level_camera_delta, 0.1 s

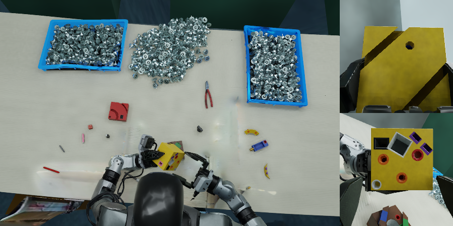R 48 995 141, -87 -5 49, 47 -41 78, 81. L 3 989 172, 81 -58 9, -58 -81 -8, 72. Camera 1158, 1 95 31, 100 -1 0

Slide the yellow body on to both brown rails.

R493498506500501500501 L500500500500500500459
